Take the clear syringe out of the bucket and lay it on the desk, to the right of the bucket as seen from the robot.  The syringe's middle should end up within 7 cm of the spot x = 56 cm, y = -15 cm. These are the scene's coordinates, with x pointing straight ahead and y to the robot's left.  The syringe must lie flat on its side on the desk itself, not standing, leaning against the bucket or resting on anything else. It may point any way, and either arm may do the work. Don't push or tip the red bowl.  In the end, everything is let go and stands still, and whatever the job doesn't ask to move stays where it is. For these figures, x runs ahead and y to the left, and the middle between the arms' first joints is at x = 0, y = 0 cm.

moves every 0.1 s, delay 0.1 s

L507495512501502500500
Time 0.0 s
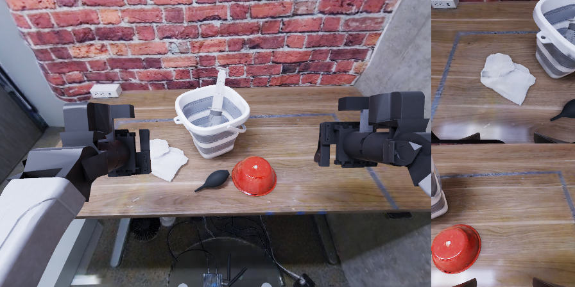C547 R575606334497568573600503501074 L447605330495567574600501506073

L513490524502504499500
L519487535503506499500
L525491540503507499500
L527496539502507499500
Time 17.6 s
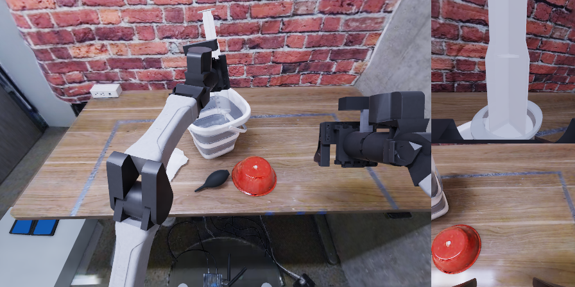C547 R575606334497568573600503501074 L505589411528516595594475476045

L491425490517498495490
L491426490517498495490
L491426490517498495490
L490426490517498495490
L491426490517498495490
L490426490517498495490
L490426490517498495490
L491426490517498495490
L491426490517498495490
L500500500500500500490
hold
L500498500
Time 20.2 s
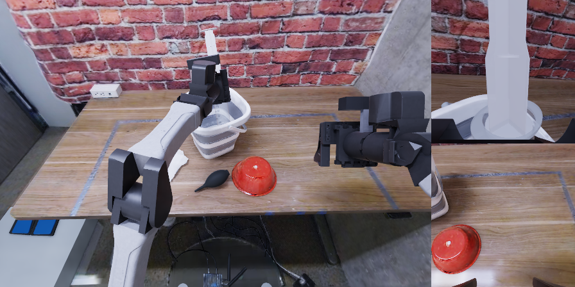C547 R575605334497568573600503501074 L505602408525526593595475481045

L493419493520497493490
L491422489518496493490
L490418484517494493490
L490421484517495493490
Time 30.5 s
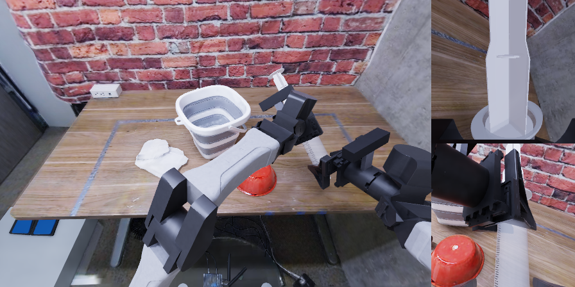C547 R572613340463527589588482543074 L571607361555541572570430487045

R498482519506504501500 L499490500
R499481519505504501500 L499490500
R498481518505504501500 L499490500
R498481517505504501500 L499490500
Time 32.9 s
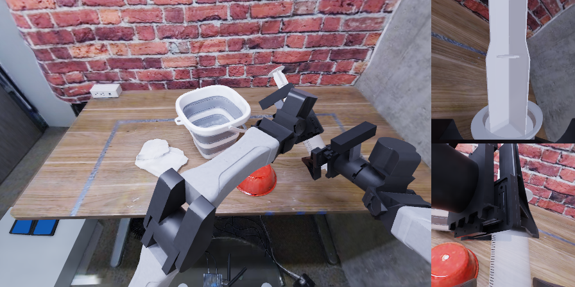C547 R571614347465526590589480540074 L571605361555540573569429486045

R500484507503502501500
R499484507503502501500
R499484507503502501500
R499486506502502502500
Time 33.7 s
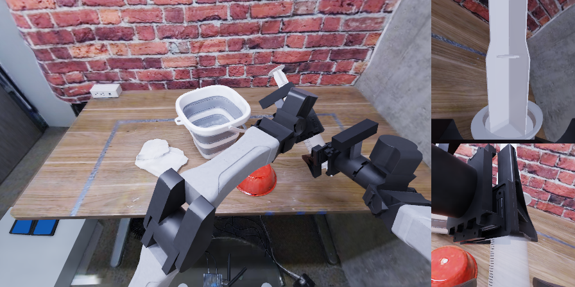C547 R571612348465524590589480540074 L571604361556540573569429486045

R500491504501502501460
R500492504501502501460
R500492504501502501471
R498492503501501501487
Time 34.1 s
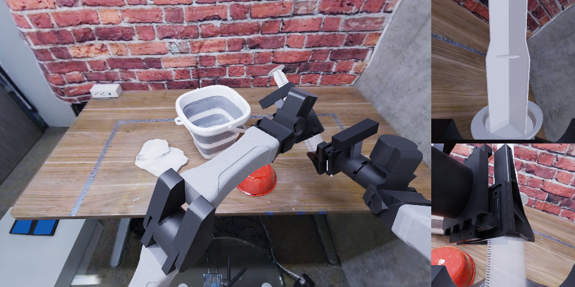C547 R572611348467524591590479538046 L571604361556540573569429486045

R498492503501501501487
R497492502501500502487
R497492502 L501501500500500500525
R497492502 L500501500500500500525
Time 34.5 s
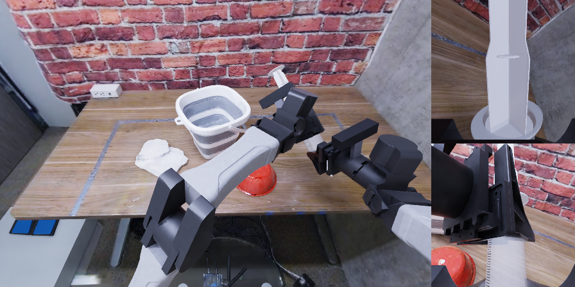C547 R571611348467524591590479539045 L571604361556540573569429486045

R498492503 L500501500500500500520
R498492503 L500506500
R499491502 L500513500498500503500
R499491502 L500517500497500503500
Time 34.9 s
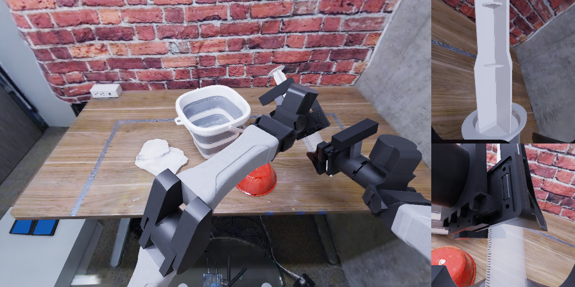C547 R571612348467524591590480538045 L571600361557536574567428484070

R499491502 L490510491497499503504
R499491502 L480504482497499503500
R499491502 L480504481497499503500
R499491502 L474502484498498503500
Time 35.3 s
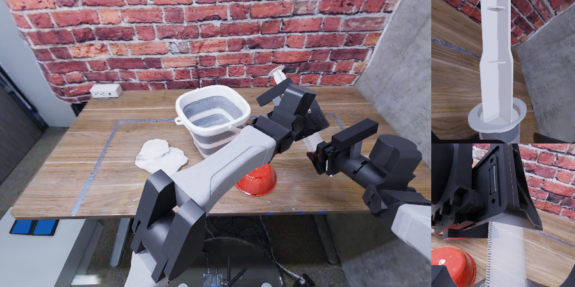C547 R571612348467524591590480538045 L568597358556537574567428484073

R499491502 L470508488497496503500
R499495501 L462516487496495504500
R499496501 L471523493495496505500
R498497507 L467524502495494505500
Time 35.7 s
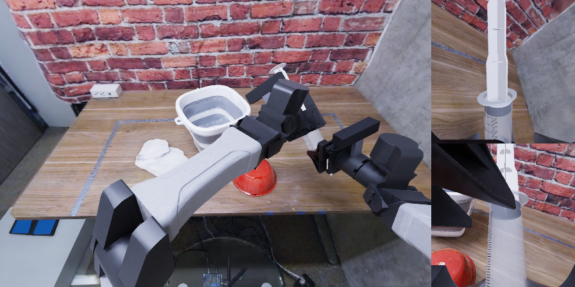C547 R571611348467524591590481538045 L559589351556533575566427483073

R498497514499499499490 L463526508494492505500
R498498519 L454531507493491506500
R499499516 L461531507493492506500
R498503518498499499490 L462528509493491505500
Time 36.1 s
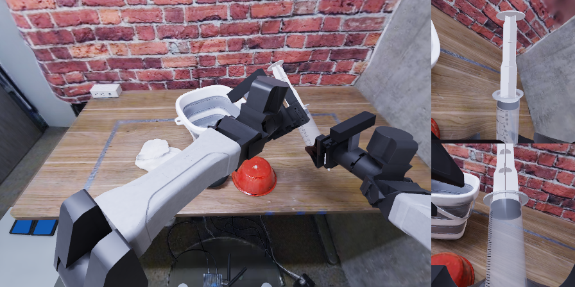C547 R571610352466525591590481539045 L548587352552533579566426487073

R498505523496498499490 L462528512493491505500
R497505530495498499490 L456531514492489505500
R498505522496498499490 L463533513492490505500
R497514520493498498490 L463533515492490505500
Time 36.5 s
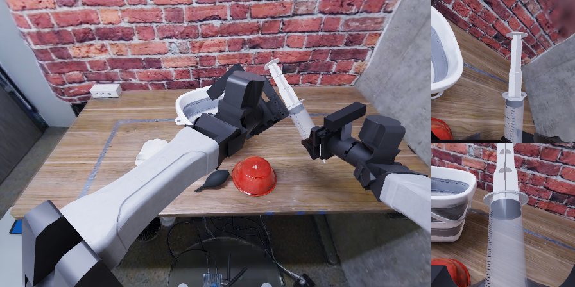C547 R570611360465528589590483541045 L536584355546531583567426491073

R496524521489498498490 L463533515492490505500
R496532527486497498490 L457533518491488505500
R497529519487498498490 L462533516491489505500
R499532517486498498490 L466533514491490505500
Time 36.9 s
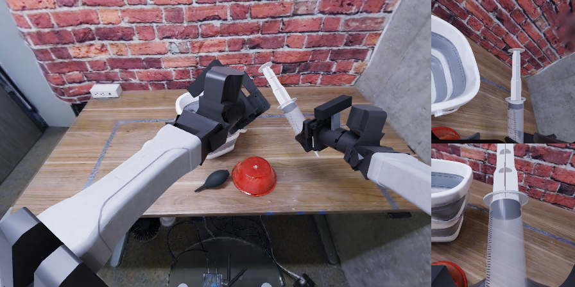C547 R569616368463535586589487543045 L527583359540531587567426496073

R499532518486499498490 L469535512490491505500
R499535525485498498490 L468537512489491505500
R499530517488499498490 L472538510489492505500
R493532514487495497490 L474538509489492505500
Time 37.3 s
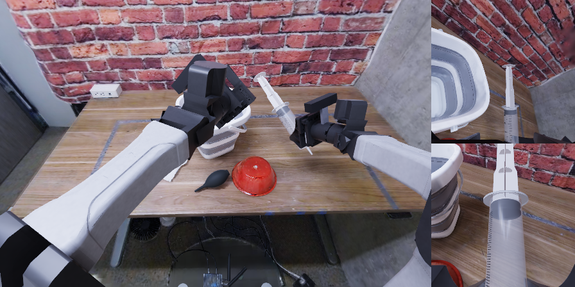C547 R569626377462548579589495545045 L516580364532529590566425500073

R487532514486491497490 L475537508488493505500
R486525514489490497490 L478538506488493505500
R480528508488487498490 L482538504488494504500
R475532501486483499490 L489537501488496504500
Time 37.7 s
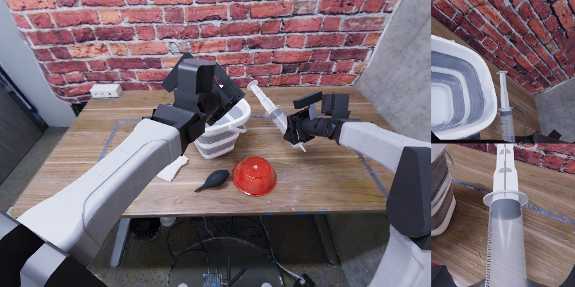C547 R566633384460557572587499549045 L510580367528529592566425504073

R477537499487484499490 L493537499489497504500
R482540493488487500490 L494537499489497505500
R489536485489490500490 L494537499489497505500
R494530487491493500490 L494538499489497505500
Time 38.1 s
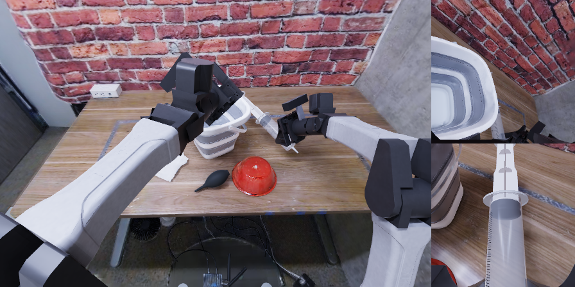C547 R561641387454563562582503557045 L510580367527529592566425504073

R496522491494494500490 L494538500488497505500
R496517495496495501490 L494538500488497505500
R496515496497495501490 L494538499488497505500
R496515496497495501490 L494538500489497505500
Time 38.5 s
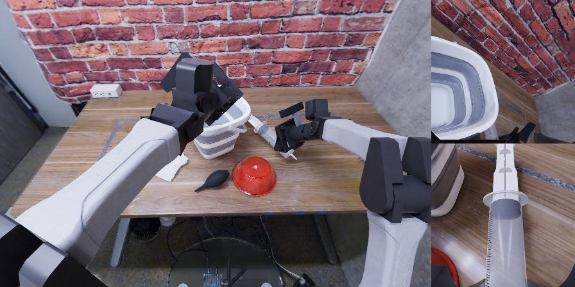C547 R561649384453569555581508558045 L510580367527529592566425504073

R496513495497495501490 L494537500489497504500
R497512494497496501490 L494537500489497504500
R497512493497496501490 L494537500489497504500
R498513493497496500490 L494537500489497505500
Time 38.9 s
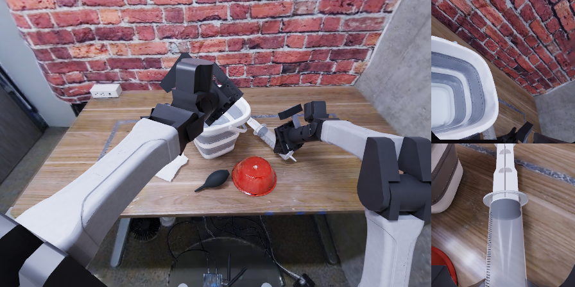C547 R561651384453570554581510558045 L510580367527529592566425504073

R498514492496496500490 L494537500489497505500
R498514492496496500490 L494536500489498504500
R498512493497496500490 L495535500490498504500
R498509494498496500490 L495534500490498504500
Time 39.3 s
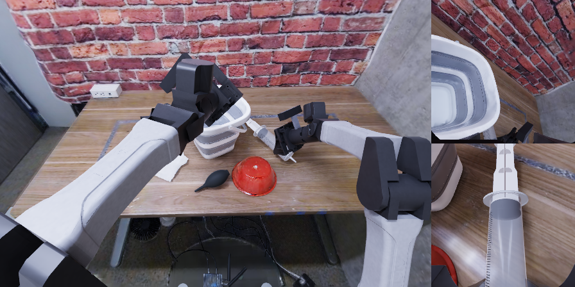C547 R561653383453571552581511558045 L509581367527530592566425505073

R498507496499496500490 L495534500490498504500
R498507496499496500490 L496534500490498504500
R498507496499496500490 L496534500490498504500
R498507496499497500490 L495534500490498504500
R498507496499497501490 L496534500490498504500
R497507495499497501490 L496534500490498504500
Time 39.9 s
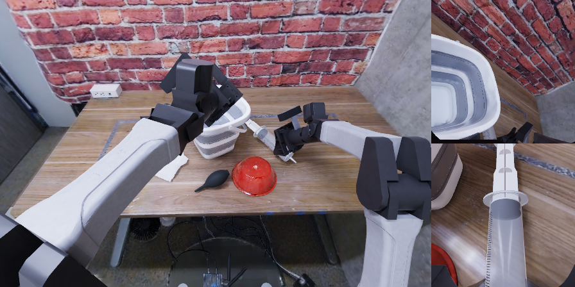C547 R561653383453571552580510559045 L509581367526531591566425506073

R497507496499497501490 L496534500491498504500
R497507496499497501490 L495534500491498504500
R498507496499497501490 L496534501491498504500
R498507496499497501490 L496533501491498504500
R497507496499497501490 L496533501491498504500
R497507495498497501490 L496533501491498504500
R498507495498497501490 L496533501491498504500
R498507496498497501490 L496533501491498504500
R497507496499497501490 L496532501491498504500
R497506496499497501490 L497529501492499503500
R498505496499497501490 L498522502494499502500
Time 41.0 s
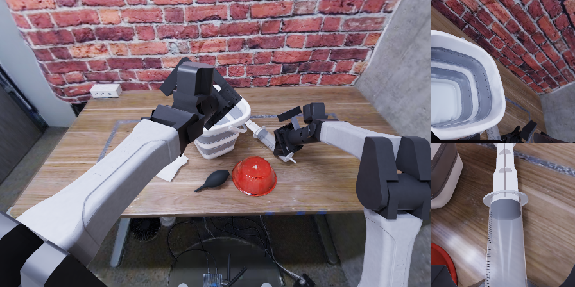C547 R561653383453572552580511559045 L508584366525534591567427509073

R498505496499497501490 L499518503496499502500
R497505496499497501490 L500516503496500502500
R497505496499497501490 L501516503496500502500
R497505496499497501490 L501515503496500502500
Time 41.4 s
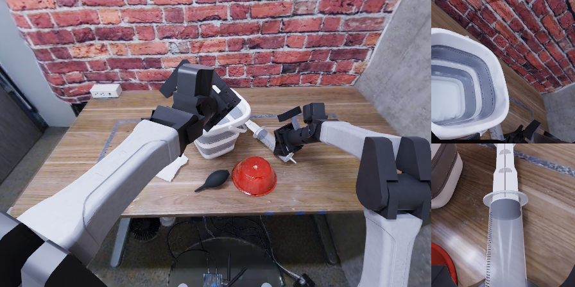C547 R561653383453572552580510559045 L508585366524536590568427511073

R498505496499497501490 L501514504497500501500
R497505496499497501490 L501513504497500501500
R498505496 L501513504
R498506497 L501513504
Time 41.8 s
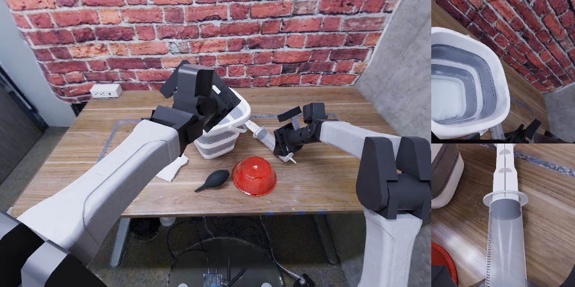C547 R560653383452571551580510559045 L508586366524536590568427511073

R498505497 L501513504
R498505496 L501513504
R499505497 L501513504
R498505497 L501512504
R499505497 L502510503
R498505497 L501505501
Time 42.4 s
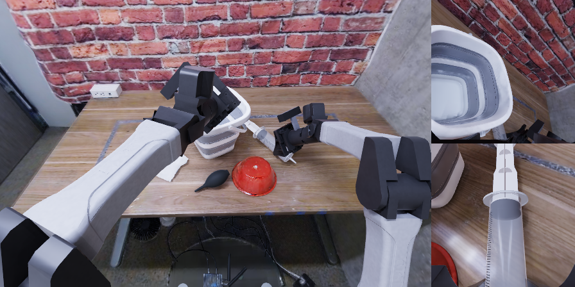C547 R560653382452571551580511560045 L508588366524538589568428512073

R498505497
R499505497
R498505497
R499505497
R499506498
R499505498499499501514
R499504498499499501512
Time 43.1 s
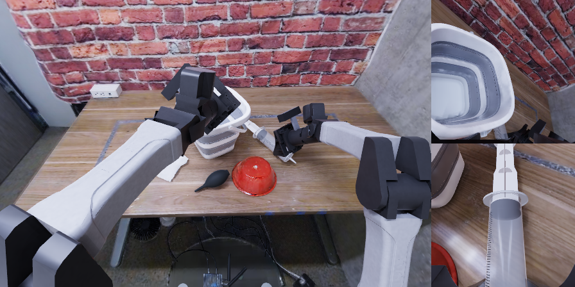C547 R560654382452571551580511560046 L508589367524539589569428513073

R500497498499499501517
R501491499
R504476497499499500515
R507464494498499500509
